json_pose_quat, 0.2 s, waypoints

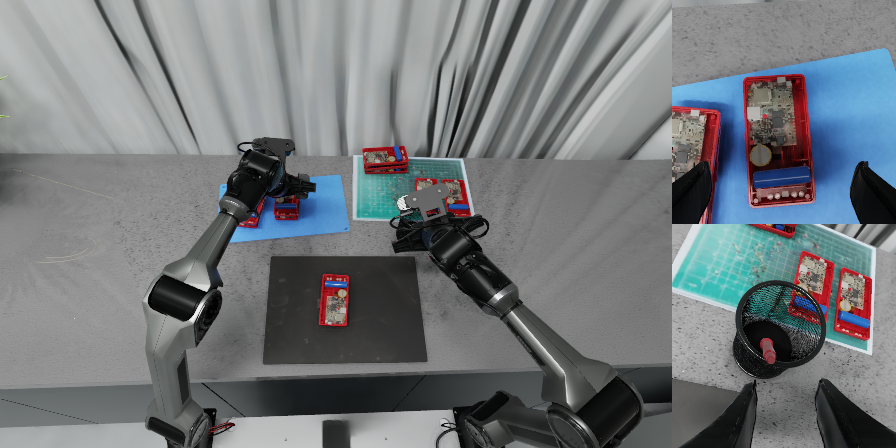R 338 -192 168, 70 -9 -71, 19 -93 30, 31. L 486 123 114, 58 -7 -81, -10 -99 1, 80. Camera -95 18 821, 56 -2 -83, -1 -100 2
{"right": {"position": [0.338, -0.192, 0.168], "rotation": [0.108, 0.913, 0.147, 0.364], "gripper": 0.031}, "left": {"position": [0.486, 0.123, 0.114], "rotation": [0.020, 0.950, -0.047, 0.308], "gripper": 0.080}}

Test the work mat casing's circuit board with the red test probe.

{"right": {"rotation": [0.107, 0.913, 0.148, 0.364], "gripper": 0.030}, "left": {"position": [0.497, 0.126, 0.111], "rotation": [0.023, 0.950, -0.044, 0.307]}}
